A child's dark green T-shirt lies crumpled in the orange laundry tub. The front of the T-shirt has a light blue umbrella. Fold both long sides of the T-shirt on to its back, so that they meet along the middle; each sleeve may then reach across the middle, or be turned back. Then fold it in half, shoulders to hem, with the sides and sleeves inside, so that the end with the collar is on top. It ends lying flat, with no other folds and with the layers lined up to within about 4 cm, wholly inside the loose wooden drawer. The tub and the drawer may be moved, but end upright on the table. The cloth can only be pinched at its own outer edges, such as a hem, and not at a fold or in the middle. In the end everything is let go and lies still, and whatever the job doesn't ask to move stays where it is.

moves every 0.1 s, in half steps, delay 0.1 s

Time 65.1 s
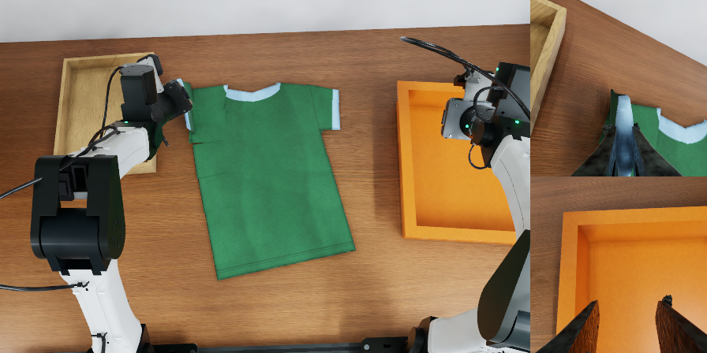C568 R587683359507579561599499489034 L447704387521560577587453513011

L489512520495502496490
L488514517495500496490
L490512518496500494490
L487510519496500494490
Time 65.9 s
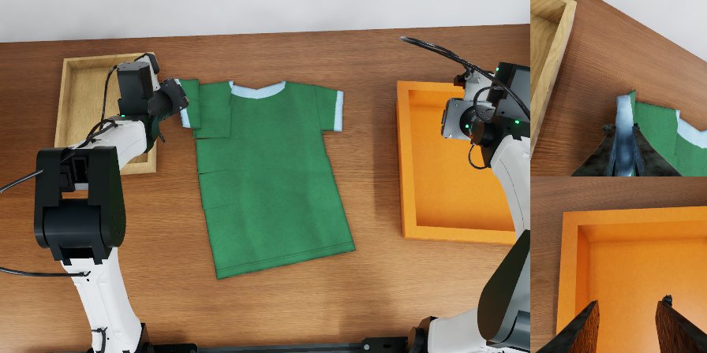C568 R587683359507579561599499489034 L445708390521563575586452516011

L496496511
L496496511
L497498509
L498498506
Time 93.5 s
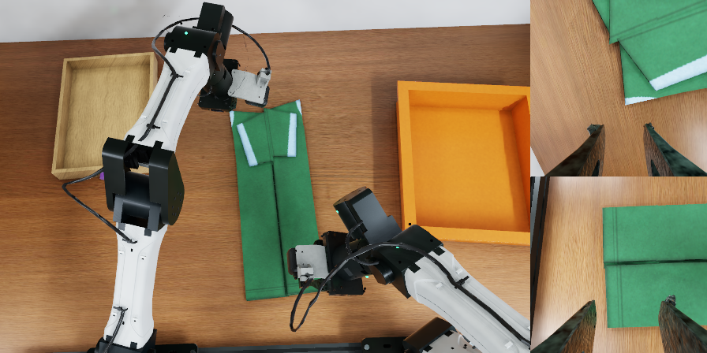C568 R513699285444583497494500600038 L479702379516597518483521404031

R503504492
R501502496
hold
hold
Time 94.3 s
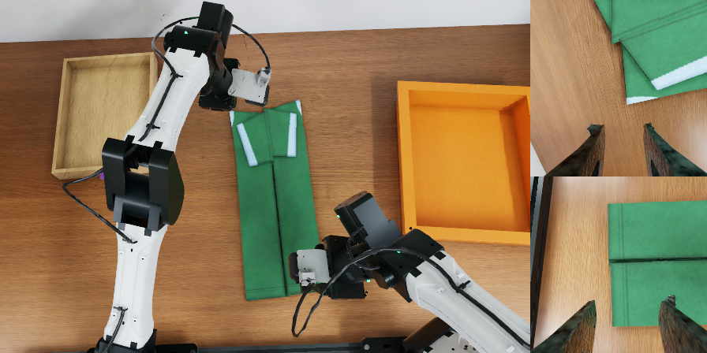C568 R514700284444583496494500600038 L479702380517597518483521404031

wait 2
R490528492500496500500 L518526502498492499500
R479552487500492500500 L536546506498484499500
R480560483497492497500 L540558505497482501500
R490560486493498496500 L527578496492484504500
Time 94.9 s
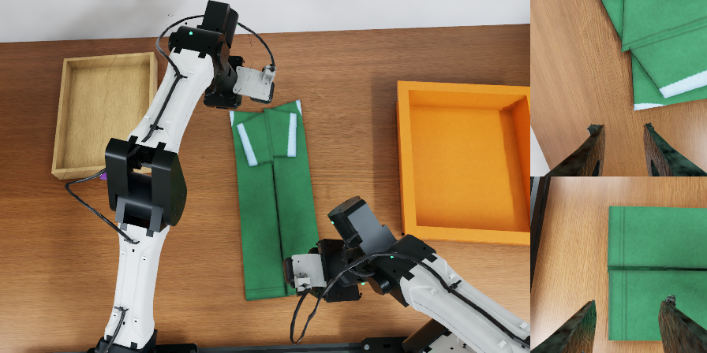C568 R511704283443582496489497599038 L483701381518596522485525404031

R496552494495502496500 L506592494488486504500
R499546496495504496500 L491600489485486506500
R502534494493504496500 L486594485483488507500
R501528496494504498500 L485590482483492507500
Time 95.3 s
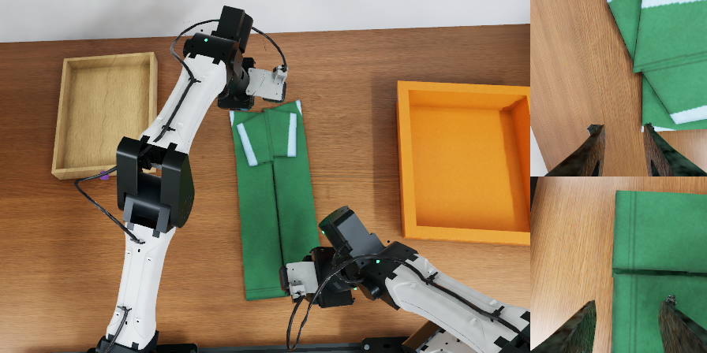C568 R510712282444583495487497599038 L487705383518595525489527404031

R500524500494504498500 L487584483485494506500
R501526498494504498500 L489580484487494506500
R500524500494504498500 L488582479485494506500
R501524498494504498500 L488580479485496506500
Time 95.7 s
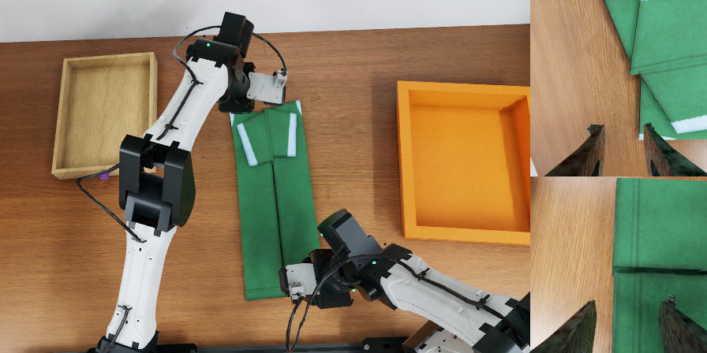C568 R510715282444583495487498599038 L487709384517595525491527404031

R501522498494504498500 L488582479485496506500
R501520498496504499500 L488580479485496506500
R501514498 L487576477485496506500
R501510498494504498500 L487570477485496506500
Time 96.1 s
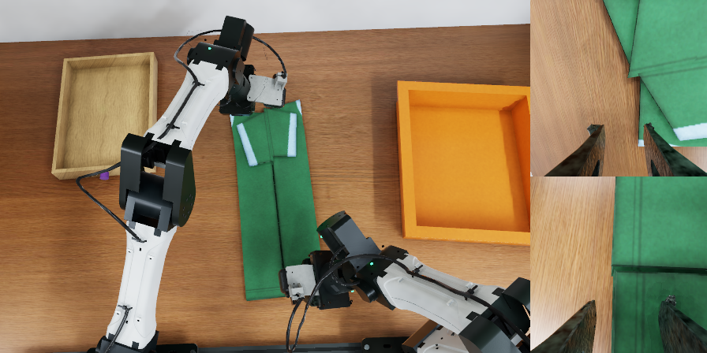C568 R510718281444583495487498599038 L487711384517595525491527404031

R500508500494504498500 L488564479485496506500
R499506502 L487560481487496506500
R499504502 L487558481487496506500
R499504504 L487560481487496506500
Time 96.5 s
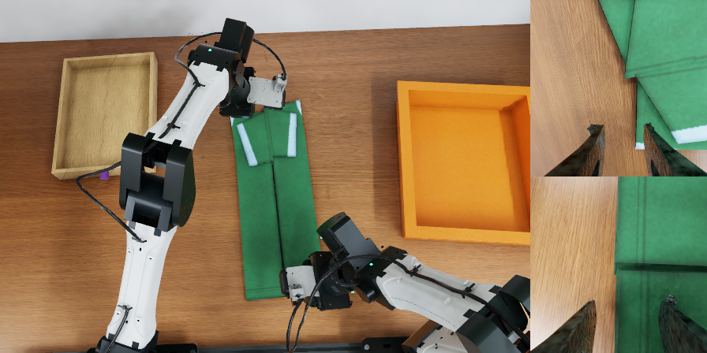C568 R510719281445583494487499599038 L487713383517595524491526404031

R497502503 L489554482488496504500
L494536487492498504500
L496514494
L496514494
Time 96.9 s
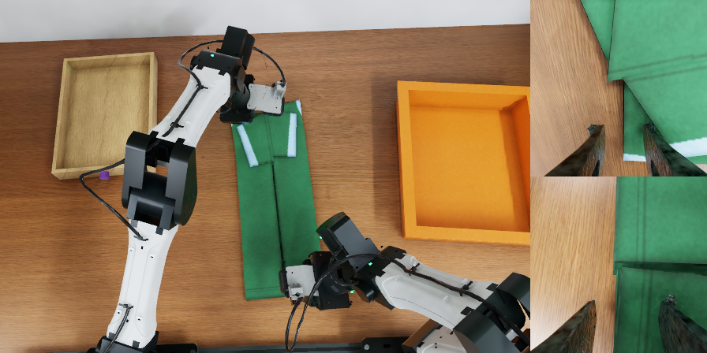C568 R510719281445583494488499599038 L486718382515597521492522403030

L496514494
L496514494
L496514494
L496514494
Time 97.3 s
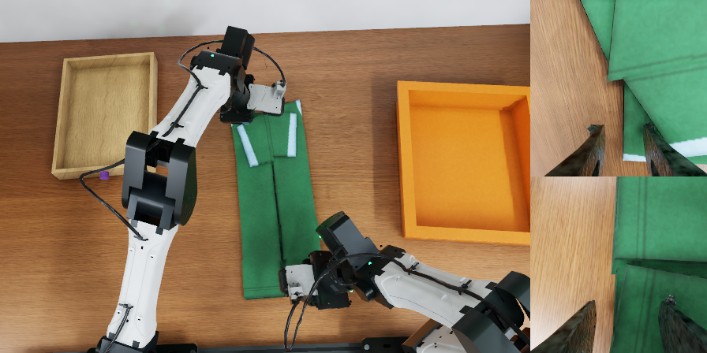C568 R510719281445583494489500599038 L486718382515597521492523403030

L496514494
L496512494
L496512494
L496512494
R502500501500500500462 L496512494496500501470
R502500501500500500462 L497512495496500501470
R503502497500500500484 L497510497497500501489
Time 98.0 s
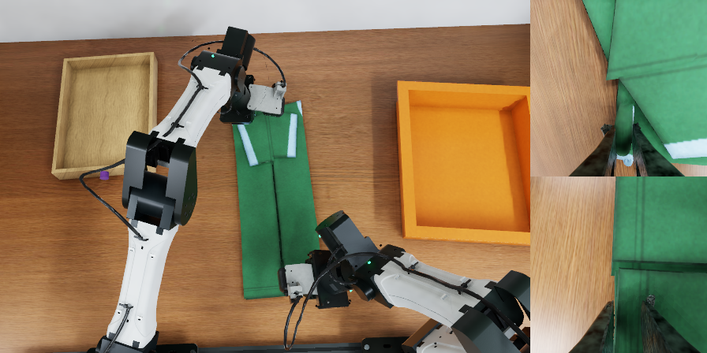C568 R510719282444583494489500599014 L486718382515597521492523403012

R503502499503498499489 L499508497498500499489
R503502499501500498489 L499508497498500499489
R503502499501500498489 L499508496
L499508496
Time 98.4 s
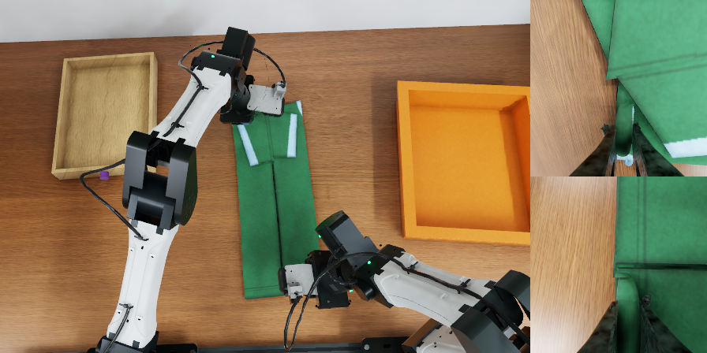C568 R510719282444583493488500599012 L486719382514597521492523403012

L501508496
L501506496
L501506496
L501506496
L501506496
L501506496
L499506496
L501506496
L501506496
L501506496
L501506496
L501506496
R497476509510502501490 L498474499508502503490
R494452519518506502490 L496440501519504506490
R486430535525508506490 L489408501528504511490
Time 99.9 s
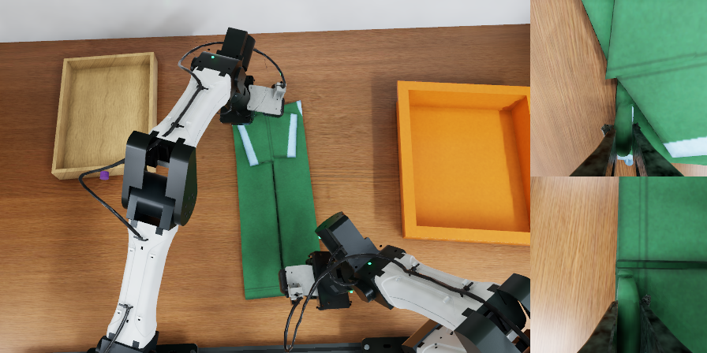C568 R511718281447584495488499599012 L486719382515596522492524403012

R477418551530508510490 L489374507535504514490
R467410567534506511490 L487340513542502512490
R465424560530504512490 L496344526540502507490
R470444545522502511490 L504352533538502500490
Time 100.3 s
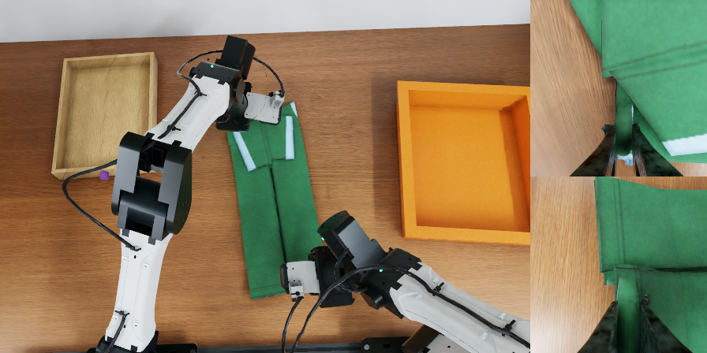C568 R511710285447585507491487599012 L483716378507596527490528404012

R474440548524502510490 L506332534543502497490
R473442544522500511490 L507346530539502496490
R472446539519500513490 L511352531537502496490
R468434551526498511490 L510326533546500494490
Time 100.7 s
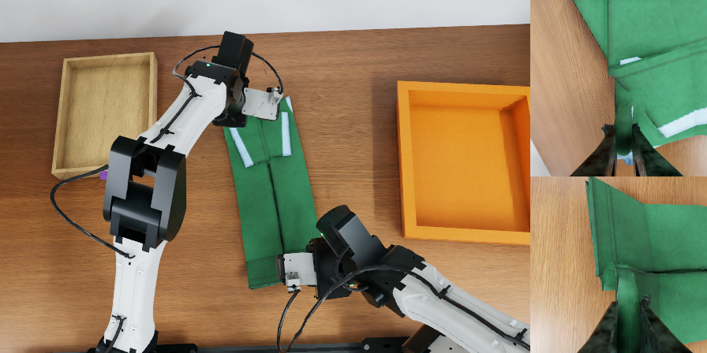C568 R510706289447584514493479598012 L482710379505594533490533406012

R470438545524496510490 L510340528542500495490
R472442539522496511490 L508350526537502496490
R471432549528496511490 L505324529544500494490
R471438543523496512490 L506340525542500495490
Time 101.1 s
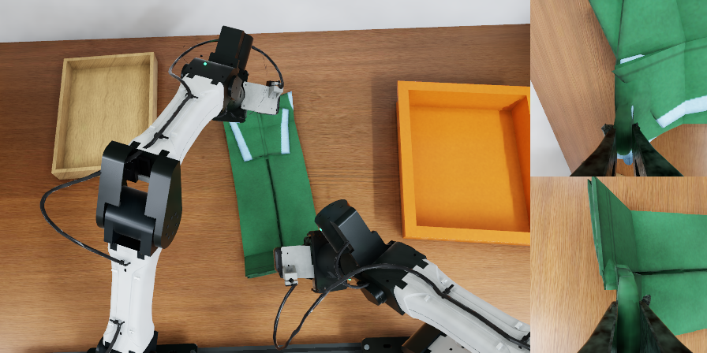C568 R508703293447582520493473596012 L482704380505592540490540409012

R473442537522496511490 L507348523537500496490
R469428549528496511490 L505324523544498495490
R470432545525496513490 L506338521542500495490
R470436539523496512490 L506344519538500494490
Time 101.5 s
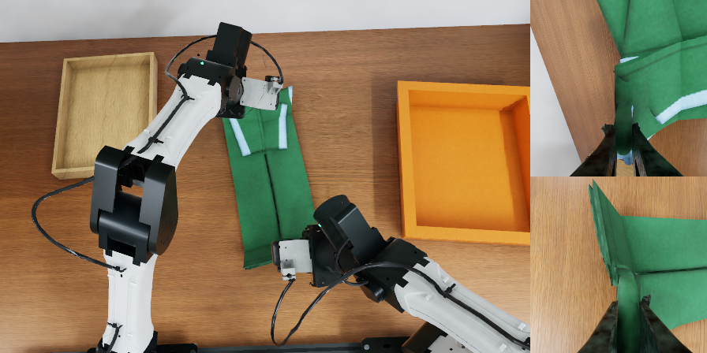C568 R507699297447581525493466594012 L481698380503589545491545411012

R469426549530494512490 L502320520544498494490
R470430545527494513490 L503336518542500495490
R472434541523494514490 L505346516538500494490
R479450527515496511490 L506362513534502494490
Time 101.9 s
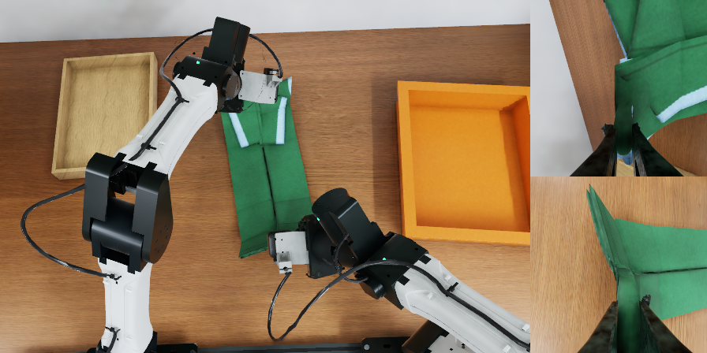C568 R506695301446578531493459591012 L480691381503586552492552415012

R480454523513496511490 L509376511529502495490
R480454523513496511490 L509378511529502495490
R480454523511498510490 L509376511530502493490
R482462517510498509490 L507382511528502492490
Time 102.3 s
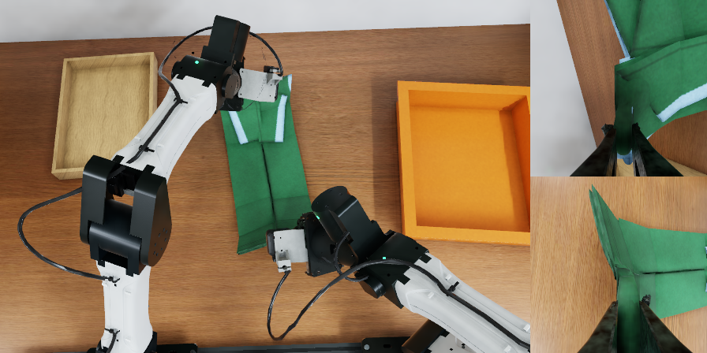C568 R505693302445577533492456590012 L481688382503584554491554416012

R489478509506498508490 L503400509523500495490
R495490503 L502430507516500497490
R496496499 L502460507509500497490
L503480505
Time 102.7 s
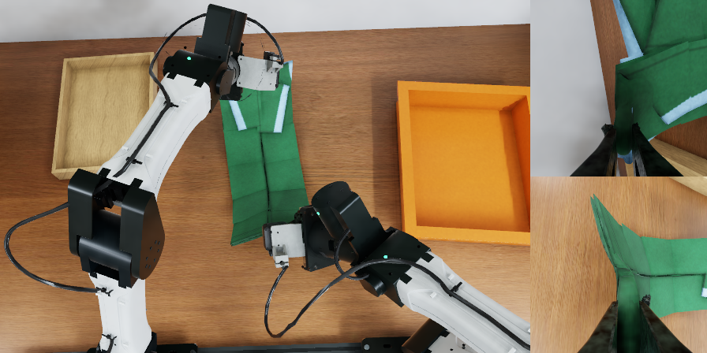C568 R503689304442574535493453588012 L481676382505579562492562422012

L501488504
L501490504
L501492503
L500496500
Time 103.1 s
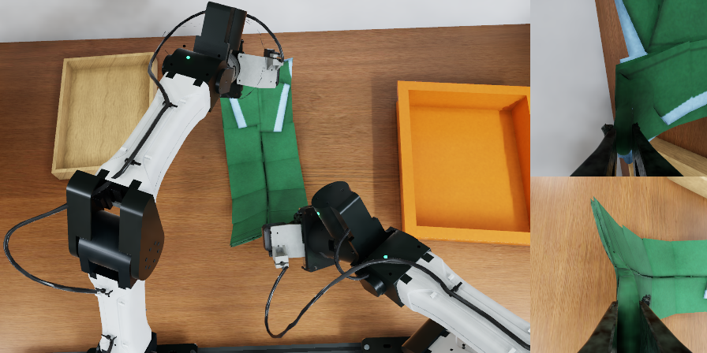C568 R503689303442574535493453588012 L481675383505578563492563423012

L500496500
hold
hold
hold
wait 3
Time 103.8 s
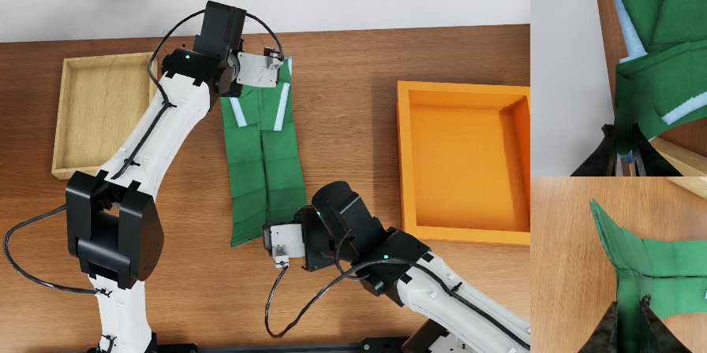C568 R503689303442573535493453588012 L481674383505577563492563423012

hold
R480488516506500500490 L479486508504500501490
R459476535515500501490 L456470513510500501490
R444470547519502500490 L446456518515500501490
R443476546518502496490 L429454517515500501490
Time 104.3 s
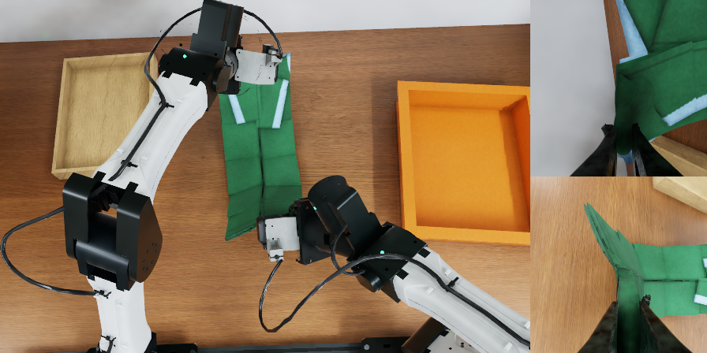C568 R499685307439569539494448585012 L479670385505574567492567426012

R443480546519504494490 L427470512510500501490
R444480549519504494490 L434486508506502502490
R444480549521504494490 L439496507503504503490
R443480551521504494490 L438498509503504503490
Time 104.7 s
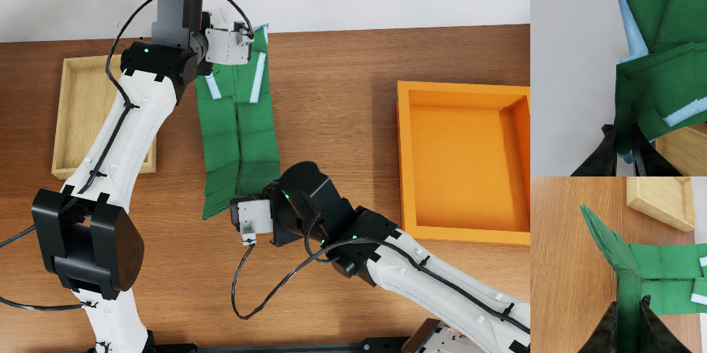C568 R488679315438564546495439579012 L468658388504565576494576435012

R444480549521504492490 L440496510504504501490
R443480551521504492490 L438492509506504502490
R439480549523502493490 L437488511506504500490
R442484548523502493490 L440490510506504500490
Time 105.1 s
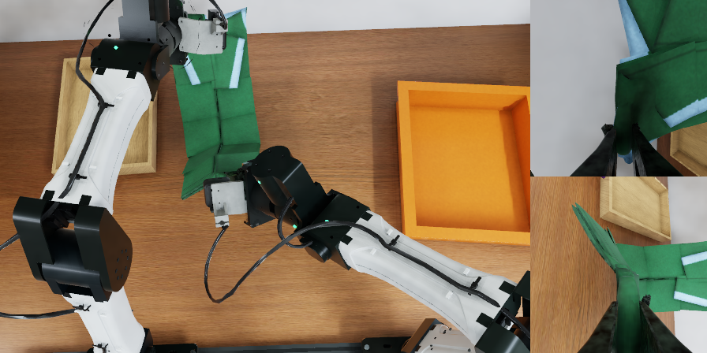C568 R478673324438558553496431572012 L458652391503560580493580441012

R437490544523502493490 L436492510508504501490
R432494545524504491490 L435490512511506499490
R434498539522504490490 L438496509506506500490
R433504537520504492490 L435508506503506499490
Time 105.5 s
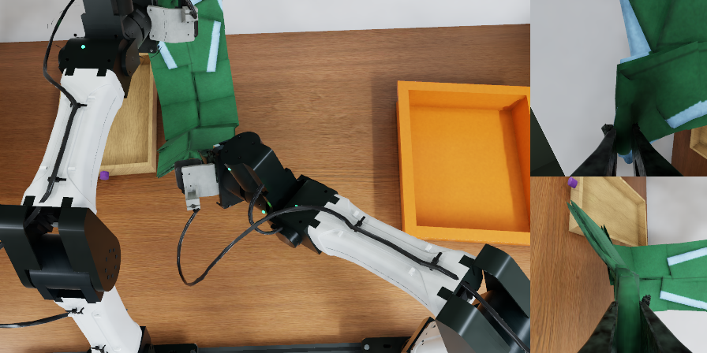C568 R467668331437550559497422563012 L446645394502551586493586449012

R429508537518504491490 L434512508503506499490
R430512534515504492490 L436512510503506499490
R425518528513504492490 L432518509501506498490
R422522527513504492490 L430518513503508499490
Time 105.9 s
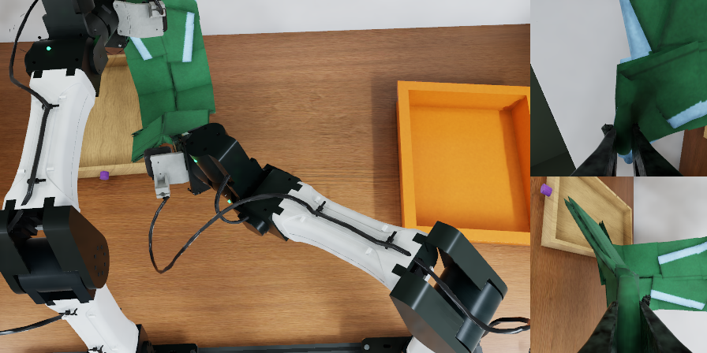C568 R455667337437545564497417556012 L435642395502547588493588453012

R422524525511504493490 L432520515503508499490
R423530523511504493490 L429526518501506498490
R421532522511504493490 L427534522501508498490
R420532520511504493490 L427546524501508498490
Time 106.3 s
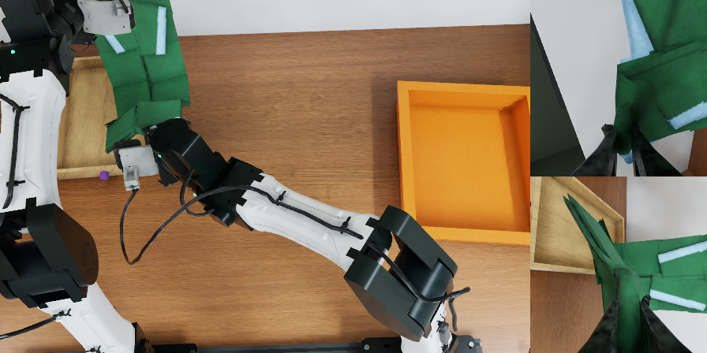C568 R442667342437541566498414551012 L422637395502541591492591459012

R418538517511504493490 L422558525497508497490
R418540517511504491490 L422562525497508495490
R425544517511504491490 L430558525497508495490
R429558517511504491490 L434560527499506496490
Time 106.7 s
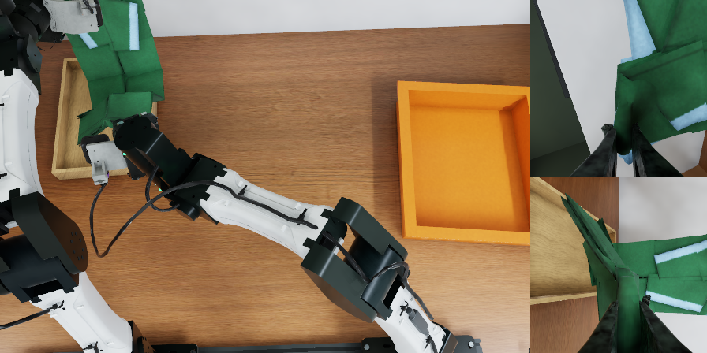C568 R428669346436536568499411546012 L409638397502537593491593463012

R433572518509504490490 L436564529501508496490
R448572512508504490490 L451566528497508495490
R459584510499504489490 L457580528494506494490
R463592511490504491490 L464586532494506494490
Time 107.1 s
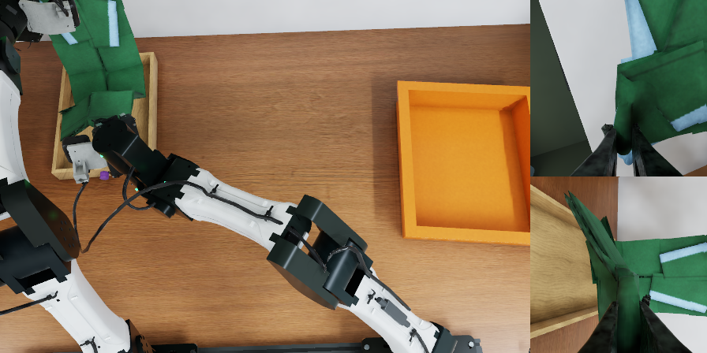C568 R418675349437534570498410543012 L399639399502532595490594468012

R470582509488504492490 L473580531494504494490
R481598506485504493490 L477588530492504493490
R488610504483504494490 L482592530494502494490
R492614506480502496490 L484592530494502494490
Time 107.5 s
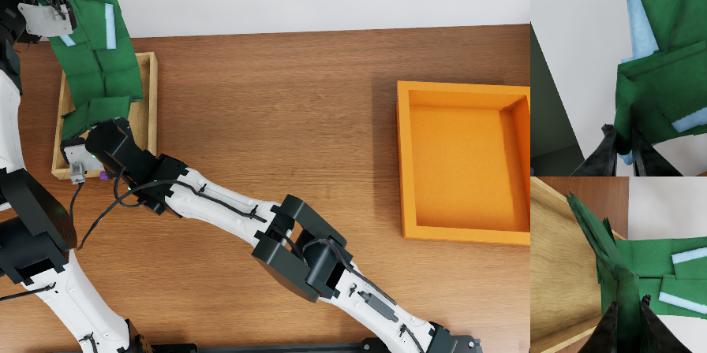C568 R414684352438538569496411546012 L396644403503530595489595470012

R492624504478502495490 L486604529492502493490
R497628508477502494490 L488616530488502492490
R502624513477502494490 L492622531486502491490
R503596509482502496490 L494614523486502491490
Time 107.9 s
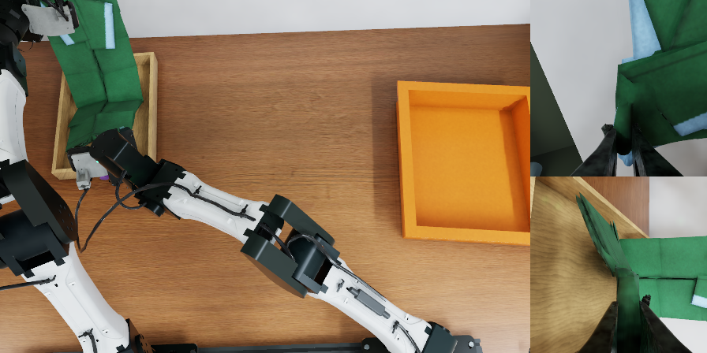C568 R413698353438545565495415553012 L395647406503527596488596474012

R503566503489502496490 L497596516486502491490
R501542496492502497514 L497582509486502491490
R499532496494502498500 L499578508486502491490
R509532490495502496514 L499580510488502492490
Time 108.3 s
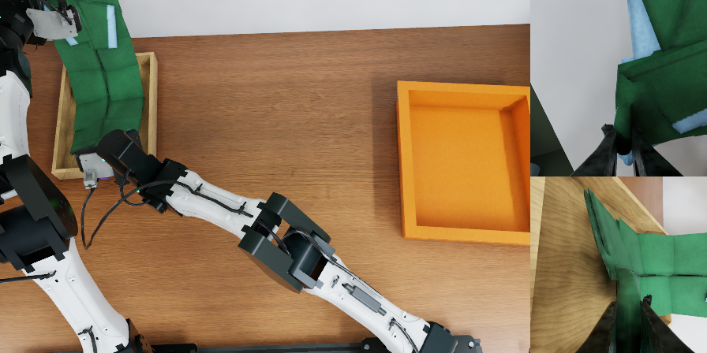C568 R413704354439547563495418557018 L394651408503527596488596473012

R517530487495502496500 L500584513489502490490
R540520473497502495500 L500582513490502491490
R564500460497502495500 L501578511492502491490
R558464464 L501576509490502491490
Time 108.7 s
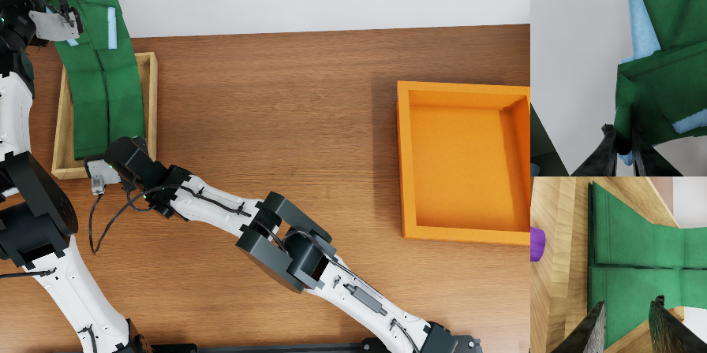C568 R416709352439549562494419558026 L394653409503526596487596474012

R561446463502502501500 L505580497490502491490
R567446463504502501500 L506580487491502489490
R577452458504502499500 L508578477491502489490
R578454469499504504500 L513554449497500491490
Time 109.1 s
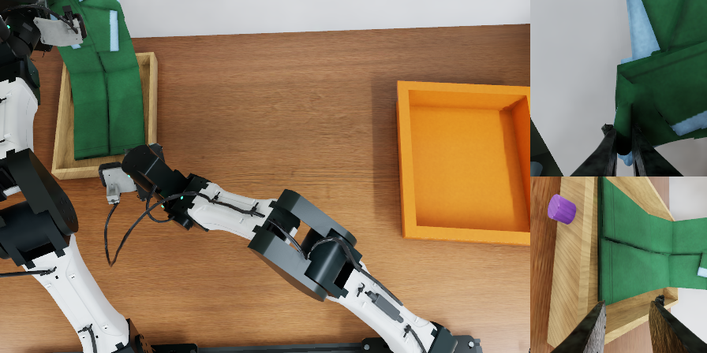C568 R426704346439549563494419558026 L394658409503525597488596475012

R578458480491504510500 L514524425504500493490
R568466491488504511500 L513498424506500494490
R563476502482506517500 L510488419510498495490
R559482507475506523500 L512498413511498493490
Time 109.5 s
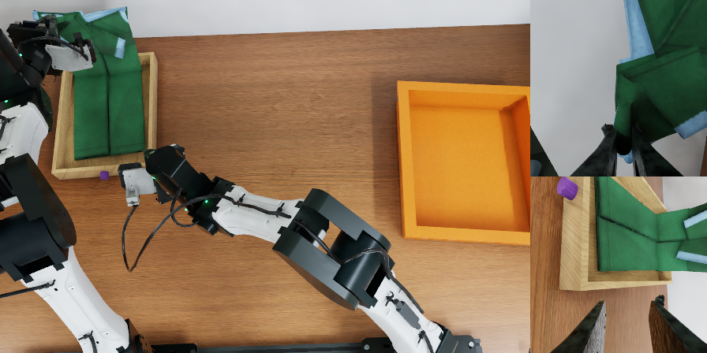C568 R437698344438548562498420560026 L397663400503522598488597479012

R551488504473504523500 L514520418505500491490
R553488507469504523500 L517538423501500490490
R551482504468502527500 L519546422503500492490
R546482501470502526500 L521546429501500492490
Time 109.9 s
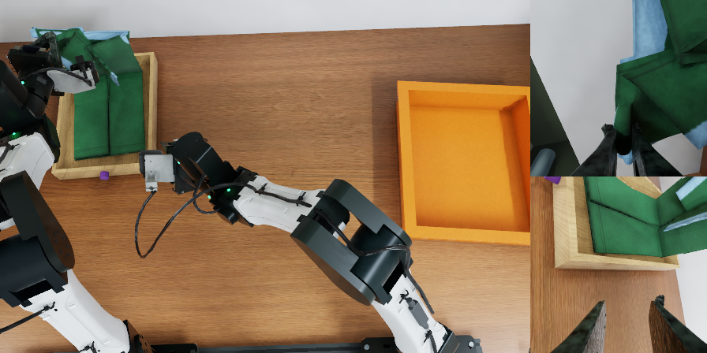C568 R445698347435549558509429570026 L400663388503514599487598487012

R546482501470502526500 L521550429501500492490
R549484499468502527500 L523550425504498493490
R545486498471502524500 L519550430503498492490
R550484502468502527500 L514560431497498491490
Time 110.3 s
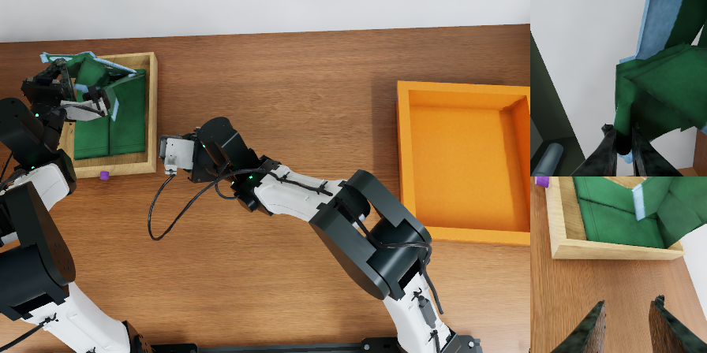C568 R453696351431549553519442579026 L404668377503508600486599492012

R552484501465502529500 L509564429497498491490
R544486495470500526500 L504554438497498491490
R547484497468502527500 L499562441495500490490
R552484496465502530500 L494568437494500492490
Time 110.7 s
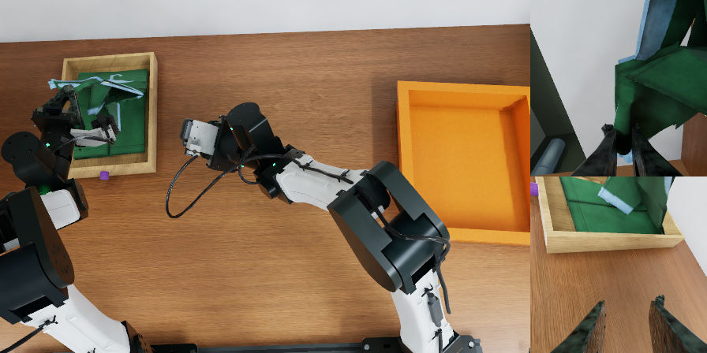C568 R461695355426546549529457585026 L406675368501505600487599495012

R542486493471500524500 L494568448490500491490
R549486499468502525500 L487586449485502487490
R551486498463500528500 L481594449487502487490
R563484502457502534500 L470602446487500487490
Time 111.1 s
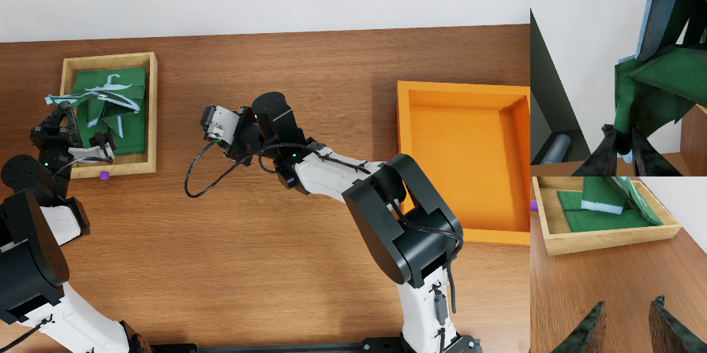C568 R469694358421543544536474590026 L403678361501502600486599498012

R568482504456502536500 L469606448484502486490
R545486492466500527500 L483584461485502487490
R518492478478496516500 L495576465484504486490
R501494473487494508500 L504574468483504488490
